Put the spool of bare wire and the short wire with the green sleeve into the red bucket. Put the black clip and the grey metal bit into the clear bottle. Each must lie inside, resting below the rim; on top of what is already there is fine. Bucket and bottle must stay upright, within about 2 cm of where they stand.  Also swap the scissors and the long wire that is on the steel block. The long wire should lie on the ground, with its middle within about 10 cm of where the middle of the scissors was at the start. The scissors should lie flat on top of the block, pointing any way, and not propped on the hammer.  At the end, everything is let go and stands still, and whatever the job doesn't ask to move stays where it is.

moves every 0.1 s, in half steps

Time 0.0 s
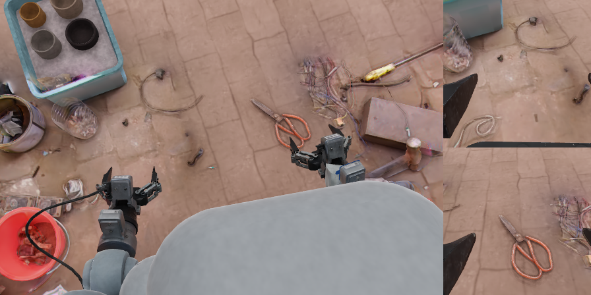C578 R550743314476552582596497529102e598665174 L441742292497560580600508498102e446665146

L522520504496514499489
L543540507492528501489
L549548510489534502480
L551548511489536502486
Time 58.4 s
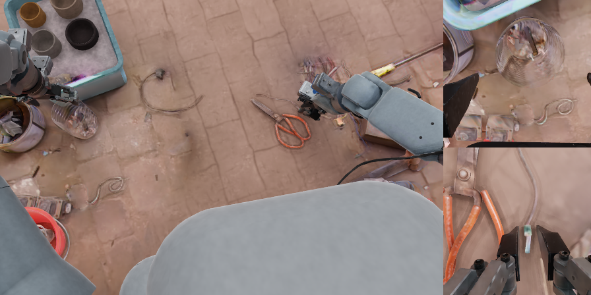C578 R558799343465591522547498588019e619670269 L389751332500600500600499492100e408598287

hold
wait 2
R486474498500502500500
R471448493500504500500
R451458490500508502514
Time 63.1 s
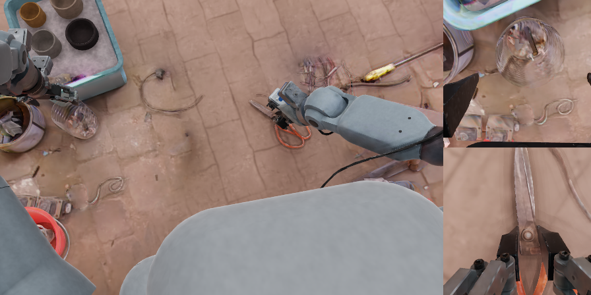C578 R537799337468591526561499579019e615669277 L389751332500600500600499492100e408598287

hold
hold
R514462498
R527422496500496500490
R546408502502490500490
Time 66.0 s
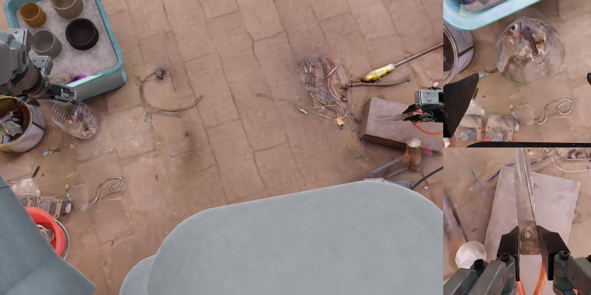C578 R625772328459591500497498600019e641634266 L389751332500600500600499492100e408598287

R541538499500494500490
R524536502
R516518503
R508516501
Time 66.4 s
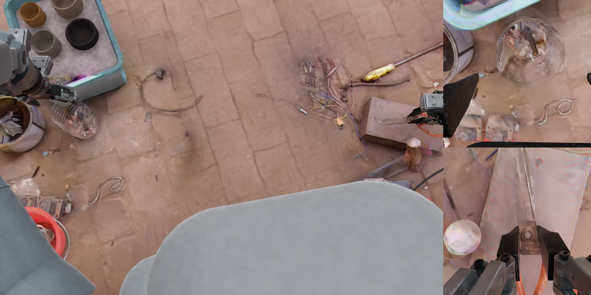C578 R629777328459591499495498600019e639639268 L389751332501600500600499492100e408598287

R500520502
R498524500
R500518500
R502516500
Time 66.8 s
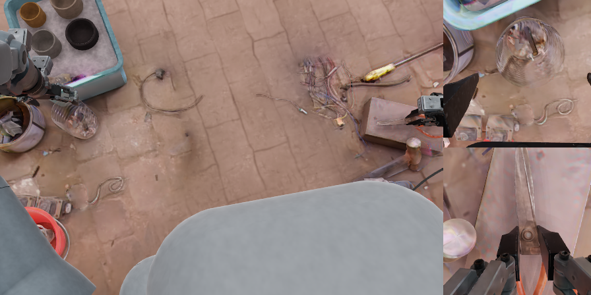C578 R630782328459591500495498600019e637642269 L389751332501600500600499492100e408598287

R500516502
R500516502
R500514502
R500508500500498500516
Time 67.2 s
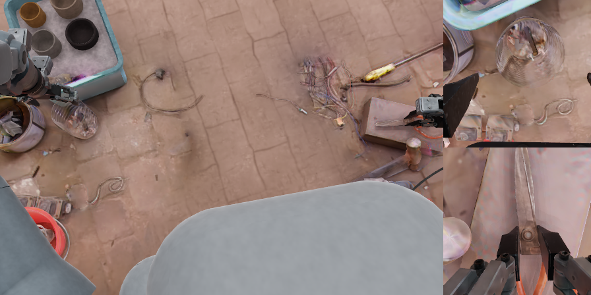C578 R630784328459591499495498600019e635645270 L389751332501600500600499492100e408598287

R498504500500498500516
R498500502500500500514
R495500503500500500505
R495500503
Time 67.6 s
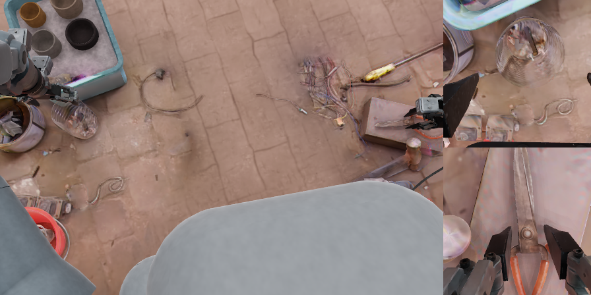C578 R630784328460591499494498600034e635645270 L389751332501600500600499492100e408598287

R496500501
hold
hold
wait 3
R498472500
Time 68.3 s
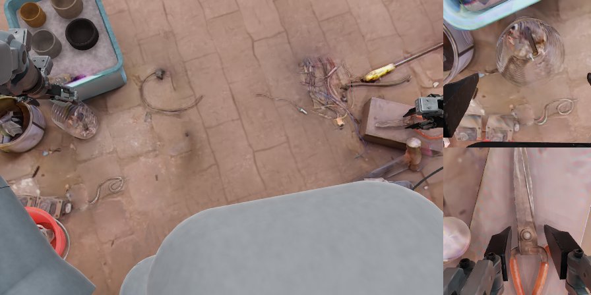C578 R630784328459591499494498600034e636643270 L389751332501600500600499492100e408598287

R498442498
R499426496500500500540
R489426494502500502540
R480430488502500502540
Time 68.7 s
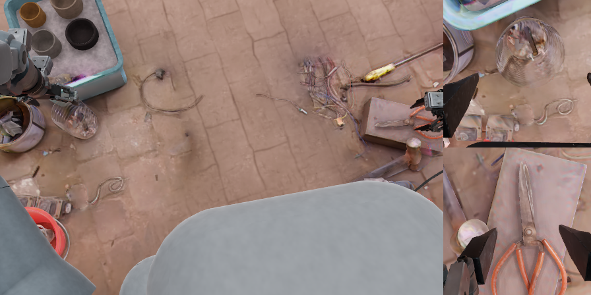C578 R629770327459591500495498600069e641633264 L389751332501600500600499492100e408598287

R483430483500500500538
R477432478500498500527
R473434477500498502515
R482460485
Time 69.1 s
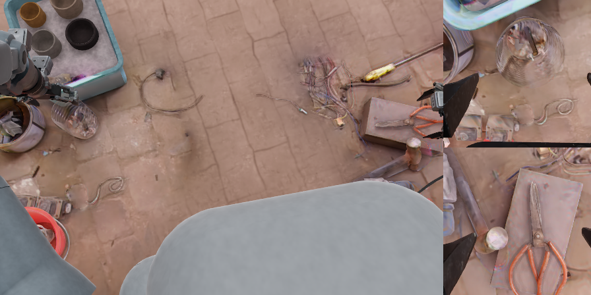C578 R627759322460591499494499600100e645623258 L389751332501600500600499492100e408598287

R490486496
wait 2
R504498501
R504498501
hold
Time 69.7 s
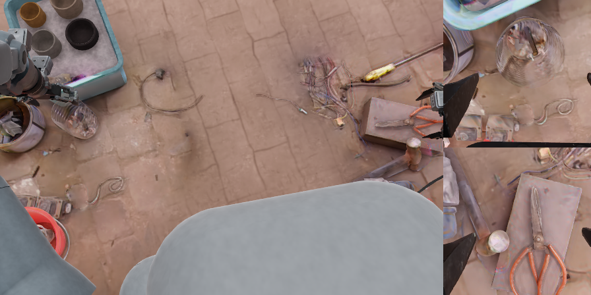C578 R625757322459591499494499600101e646622257 L389751332501600500600499492100e408598287

hold
hold
hold
hold
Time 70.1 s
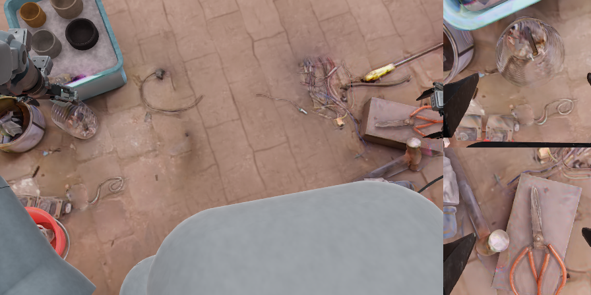C578 R625757322459591499494499600101e646622257 L389751332501600500600499492100e408598287

hold
hold
hold
hold
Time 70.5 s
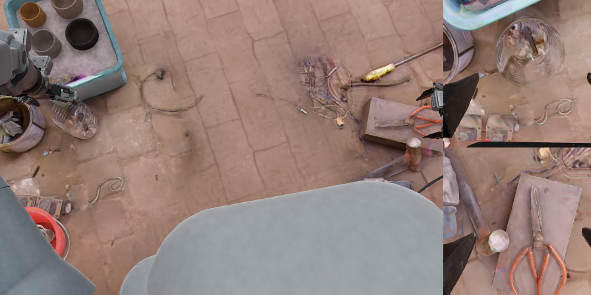C578 R625757322459591499494499600101e646622257 L389751332501600500600499492100e408598287

hold
hold
hold
hold
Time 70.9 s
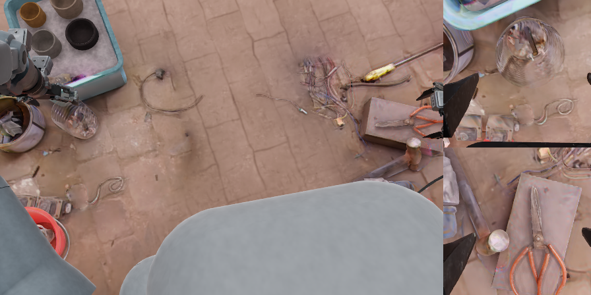C578 R625757322459591499494499600101e646622257 L389751332501600500600499492100e408598287

done
